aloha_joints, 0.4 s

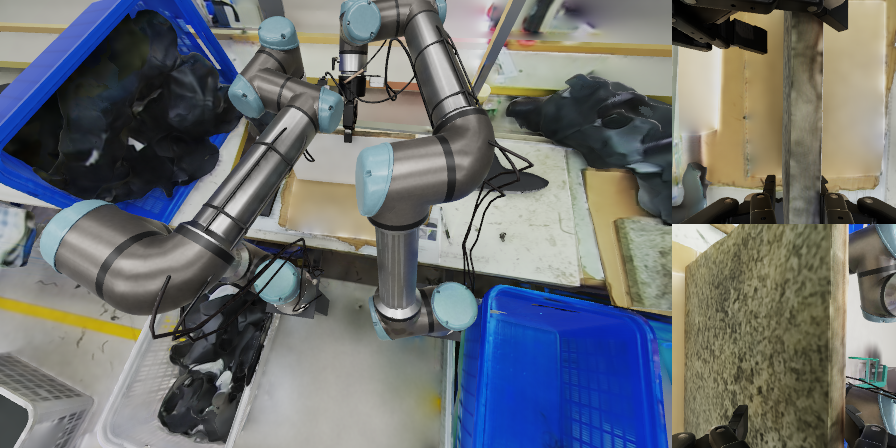R joints 107 -60 61 -50 -79 -78, 430 88 270, -68 -1 -74, -74 -1 68, 77. L joints 71 -101 107 -96 -90 -110, 430 221 281, 0 0 -100, -100 -2 0, 33. Camera -93 -3 981, 33 12 -94, 14 -99 -8
[1.239, -1.762, 1.863, -1.670, -1.570, -1.920, 0.38, 1.865, -1.056, 1.071, -0.865, -1.387, -1.366, 0.88]

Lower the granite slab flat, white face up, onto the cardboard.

[1.238, -1.764, 1.863, -1.666, -1.570, -1.918, 0.37, 1.793, -1.466, 1.552, -1.431, -1.527, -1.368, 0.79]
